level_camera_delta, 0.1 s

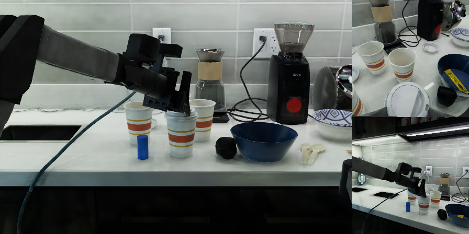R 0 244 883, 53 37 76, 82 0 -57, 69. Camera 374, 0 28 96, 100 0 0

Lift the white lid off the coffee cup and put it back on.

R500488499500500500495
